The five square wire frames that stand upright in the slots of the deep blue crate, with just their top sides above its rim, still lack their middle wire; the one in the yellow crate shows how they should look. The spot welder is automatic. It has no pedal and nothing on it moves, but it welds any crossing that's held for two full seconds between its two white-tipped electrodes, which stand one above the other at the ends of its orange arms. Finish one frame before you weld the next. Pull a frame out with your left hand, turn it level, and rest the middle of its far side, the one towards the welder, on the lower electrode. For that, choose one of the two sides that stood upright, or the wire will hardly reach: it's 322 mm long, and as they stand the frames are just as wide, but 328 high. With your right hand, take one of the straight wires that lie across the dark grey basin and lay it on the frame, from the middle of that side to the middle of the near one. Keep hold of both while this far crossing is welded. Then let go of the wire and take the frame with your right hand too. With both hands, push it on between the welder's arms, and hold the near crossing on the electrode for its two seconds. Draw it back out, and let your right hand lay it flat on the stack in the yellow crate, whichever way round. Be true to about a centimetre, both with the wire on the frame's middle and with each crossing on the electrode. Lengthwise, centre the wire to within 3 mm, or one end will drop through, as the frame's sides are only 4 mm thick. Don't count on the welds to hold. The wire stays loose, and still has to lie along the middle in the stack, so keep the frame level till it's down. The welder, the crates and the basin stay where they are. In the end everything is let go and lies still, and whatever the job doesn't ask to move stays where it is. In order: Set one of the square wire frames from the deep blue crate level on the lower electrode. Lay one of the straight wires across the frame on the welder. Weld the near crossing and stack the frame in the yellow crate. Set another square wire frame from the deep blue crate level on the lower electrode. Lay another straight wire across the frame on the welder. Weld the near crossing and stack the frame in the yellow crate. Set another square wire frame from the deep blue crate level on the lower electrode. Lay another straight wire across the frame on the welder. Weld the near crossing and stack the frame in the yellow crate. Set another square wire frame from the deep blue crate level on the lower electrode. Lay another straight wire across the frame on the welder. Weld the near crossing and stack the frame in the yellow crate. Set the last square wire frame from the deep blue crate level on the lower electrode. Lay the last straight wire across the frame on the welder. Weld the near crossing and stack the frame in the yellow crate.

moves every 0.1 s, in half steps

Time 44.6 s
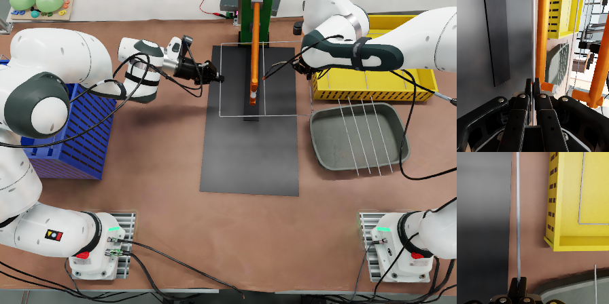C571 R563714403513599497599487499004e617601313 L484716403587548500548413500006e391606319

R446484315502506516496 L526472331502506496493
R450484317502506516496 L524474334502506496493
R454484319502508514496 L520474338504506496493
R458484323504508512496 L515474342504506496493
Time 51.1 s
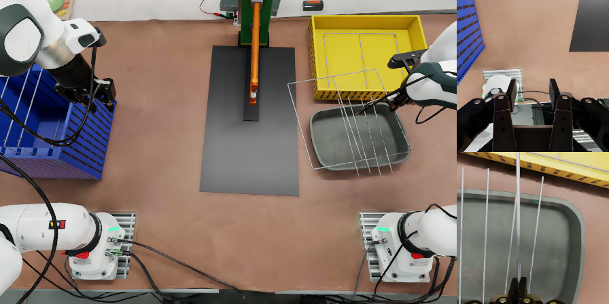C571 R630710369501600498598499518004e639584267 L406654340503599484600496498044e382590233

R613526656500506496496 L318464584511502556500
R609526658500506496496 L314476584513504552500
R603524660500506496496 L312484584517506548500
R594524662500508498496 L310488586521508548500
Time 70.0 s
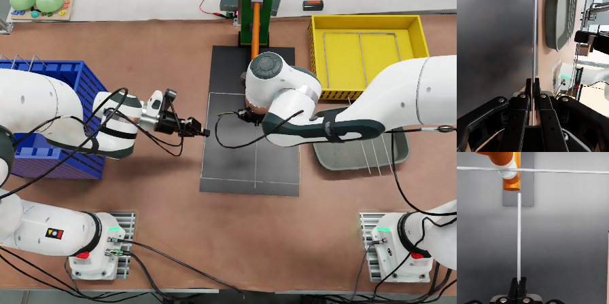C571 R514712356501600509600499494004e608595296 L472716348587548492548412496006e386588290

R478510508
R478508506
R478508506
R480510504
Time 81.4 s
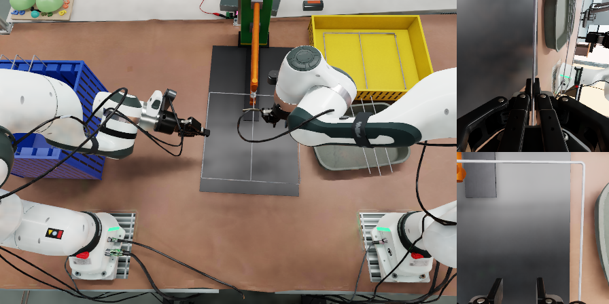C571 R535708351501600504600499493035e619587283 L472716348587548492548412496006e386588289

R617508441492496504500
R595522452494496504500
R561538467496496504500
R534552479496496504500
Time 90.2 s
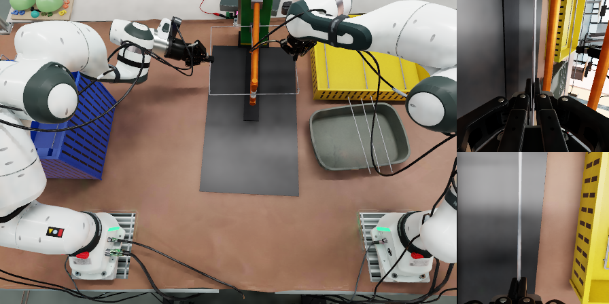C571 R552717425505600495600495502004e609619328 L474717426587548503548412503006e388616329

R438534509506498506496 L548528487500512494493
R438532509506498506496 L548526487500512494494
R438532509506498506496 L548526485500512494494
R438532509506498506496 L548526485500512494493
R438532509506498506496 L548528485500512494493
R438532509506498506496 L548526485500512494494
R438532509506498506496 L548526485500512494494
R438532509506498506496 L548528485500512494494
R438532509506498506496 L548528485500512494494
R438532509506498506496 L548528485500512494494
R438532509506498506496 L548528485500512494494
R438532509506498506496 L548528485500512494494
R438532509506498506496 L548528485500512494494
R438532509506498506496 L548528485500512494494
R438532509506498506496 L548528485500512494494
R438532509506498506496 L548528485500512494494
R438532509506498506496 L548528485500512494494
R438532509506498506496 L548528485500512494494
R438532509506498506496 L548528485500512494494
R438532509506498506496 L548528485500512494494
R438532509506498506496 L548528485500512494494
R438532509506498506496 L548528485500512494494
R438532509506498506496 L548528485500512494494
R438532509506498506496 L548528485500512494494
R438532509506498506496 L548528485500512494494
R438532509506498506496 L548528485500512494494
R438532509506498506496 L548528485500512494494
R438532509506498506496 L548528485500512494494
R442530509506498506496 L554526485500512494494
R446528507506498506496 L560524485500512494494
R460522505508498506496 L574518482502512494494
R474518501508500506496 L590512480502512494494
R486512492508500506496 L603508470504514494494
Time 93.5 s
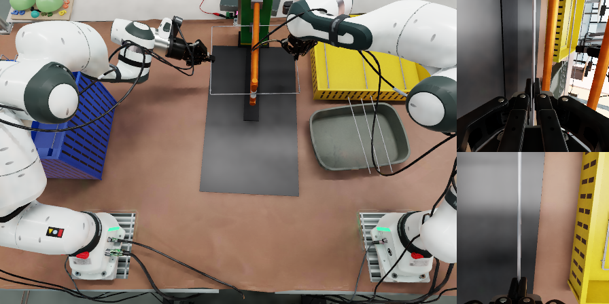C571 R554717426505600495600495501004e609618328 L476716426588548503548412502006e388616329

R496508480510500506496 L613506462502512494494
R489508458510498506496 L603508442502512494493
R479508438508498506496 L590508426500510494493
R468508409508500506496 L572508400500510494493
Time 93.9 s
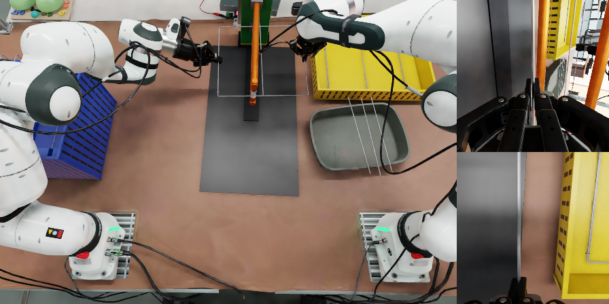C571 R561715422506600495600494501004e613612324 L483715422588548502548412500006e390615328

R456510389508500508496 L557506377500508494493
R451510365508502508496 L545502353502508496493
R449508345506502508496 L538498337502508498493
R450506333506504508496 L530494327502506498493
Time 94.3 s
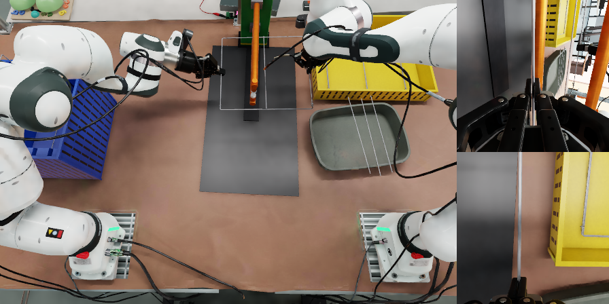C571 R563714406508600496600492501004e616602313 L485715407588547501547412500006e390609322

R450504327506504508496 L526490323502506498493
R452504325506504510496 L520488322502506498493
R454504327506506510496 L516488326502506498493
R456504329506506510496 L514488330502506498493
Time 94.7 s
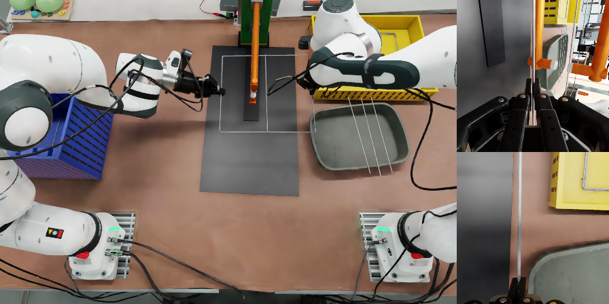C571 R563713383508600495600492500004e620592298 L485714385588548500548412500006e389599311

R460504333506506508496 L510488336504506498493
R463502341506506508496 L507488344504506498493
R465502349506506508496 L505486352504504498493
R469500365506506508496 L503486368506504498493
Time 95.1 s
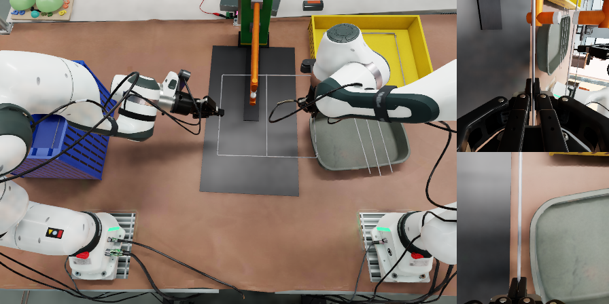C571 R563712360507600494600493498004e624586283 L484713364588548499548412500006e389592298

R471500379506504506496 L501486380506504498493
R474500391508504506496 L500486390506504498493
R476502399508504504496 L498486396506504498493
R480502404508504504496 L498486398504502498493
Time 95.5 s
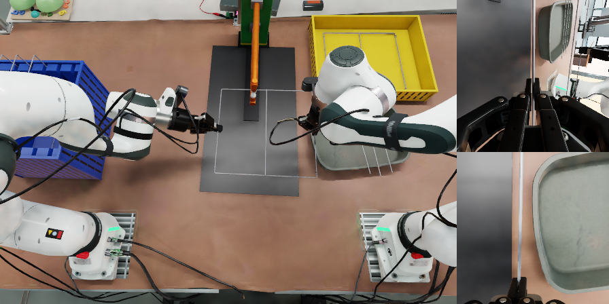C571 R561711344506600494600493497004e627584271 L483713349587549499549413500006e388588287

R484502404506504504496 L498484400
R490502416506504504496 L498484410504502496493
R494500426508502504496 L498484420506502496493
R497502446508502502496 L499484440506502496493
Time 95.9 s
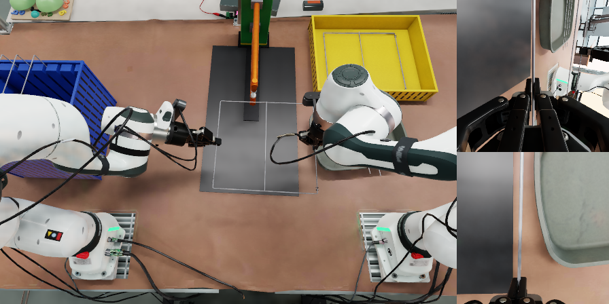C571 R560710332506600493600494497004e631584263 L483712337587550499550413500006e388585278

R501504462508504502496 L499486456506502496493
R502506478506504502496 L501490472506502496493
R502508490506504500496 L500492482504502496493
R502510496506504500496 L500494488
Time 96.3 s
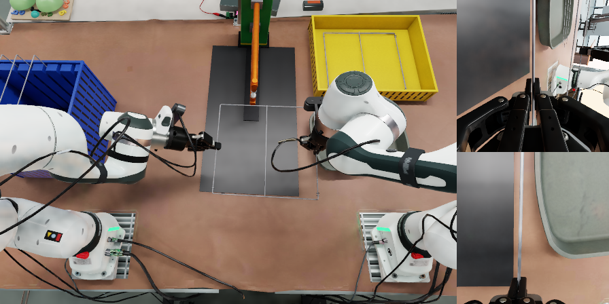C571 R560709329505600494600495497004e633584259 L483711334587550499550413499006e387585274

R502512498 L500496490
R502512498 L500496490
R502512498 L500496490
R502512498 L500496490
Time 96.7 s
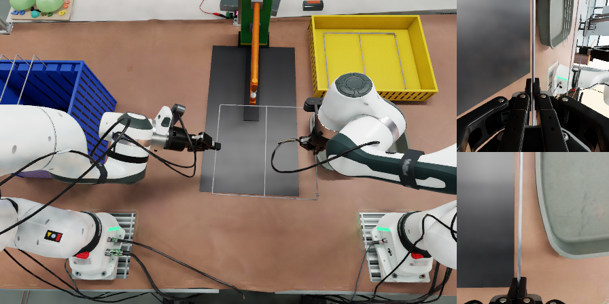C571 R560710328505600495600495496004e633584259 L482711334587550499550413499006e387585273

R504508498 L502494492
R504504500 L502492494
R504500502 L502492498
R502500504 L500494500
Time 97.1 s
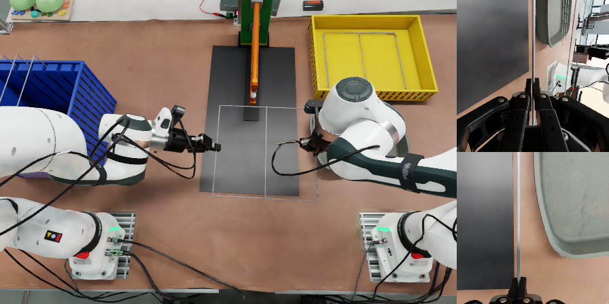C571 R560711328504600496600495495004e633584258 L483711333587548499548413498006e387585273

R502500504
R502500504
R502502502
R502502502
R502502502
R502502502
R502502502
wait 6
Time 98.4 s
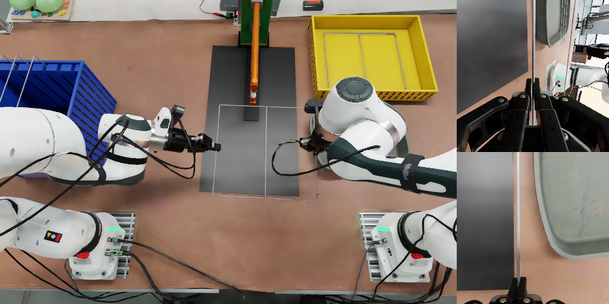C571 R560711328504600497600495495004e633584258 L483710333588548499548412497006e387585272

L500502502500500500538
L500502502500500500538
L500502502500500500538
R496500502 L500502500500500500529
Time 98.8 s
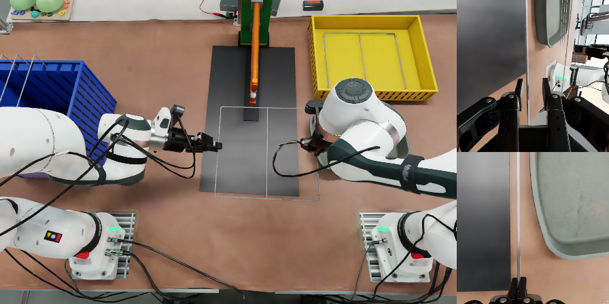C571 R562711328506600497600494495004e633584258 L482710333588548499548412497033e387584272

R500496506 L492498500500500500517
R506494510498498504496 L484492500500500500505
R526492519498494504496 L462476499
R543492525498490504496 L440460499
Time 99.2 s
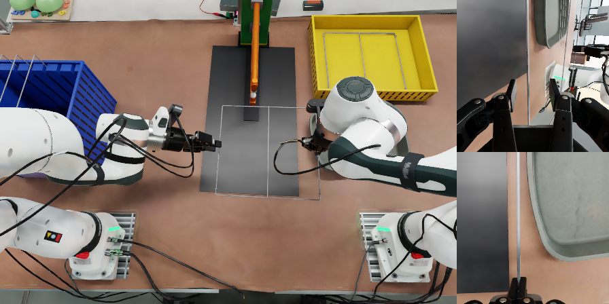C571 R563712329506600496600494495004e633584258 L481709334588547500547412497044e386584270

R573490536500484504496 L412432496496504516500
R597486542500480506496 L390408494489504530500
R623482551502478506496 L376378497483504550500
R639476555502476508496 L368360497483504564500
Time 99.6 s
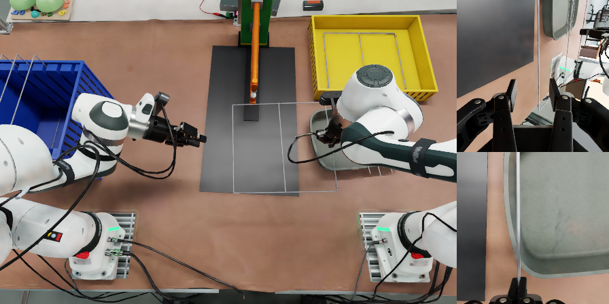C571 R577712337506600495600494502004e636584258 L468697333581559492559419500044e380585253

R647474555504474508496 L360352499480504574500
R649474553504472508496 L356352505480504580500
R647478557504474508496 L352352517480502584500
R643480563504476508496 L353356531480502586500
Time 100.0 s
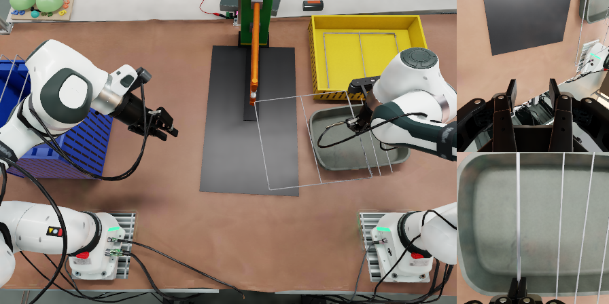C571 R597711346505600496599496512004e640585254 L450678330557580481581442502044e377591231

R636486579502482508496 L349370543482502582500
R630492593502488506496 L347382555484502580500
R622496613502492506496 L337400566488502574500
R615504631502494504496 L330412576490502570500
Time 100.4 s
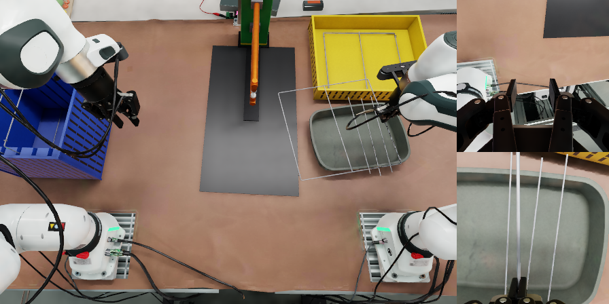C571 R619709356503600497599497517004e641585256 L427659330521595476598478500044e381591231

R611512644500496504496 L322434586497502564500
R609520650498498502496 L318448592501500558500
R607524656498500500496 L314466596509502550500
R603526658498502500496 L310480596513506544500
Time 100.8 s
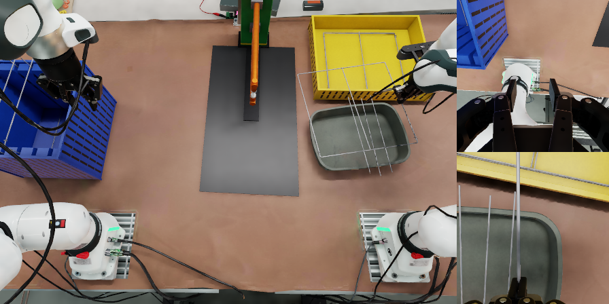C571 R640711377503600497599497515004e639585275 L397650339489597478599511499044e382588238

R595526660500502502496 L306490594517508540500
R588524662500504504496 L306498596523508537500
R580524664500504506496 L304508596525510537500
R578522666500506506496 L302514590525510537500
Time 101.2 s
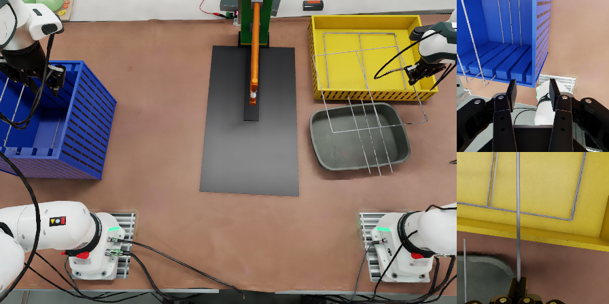C571 R655715398504600497599496511004e638590296 L369649350472595488596527497044e383588239

R572524666500506506496 L312528578523510533500
R568524668500508506496 L325542566521510530500
R562524669500508508496 L351568551515508524500
R558526671500508508496 L375588537512508520500
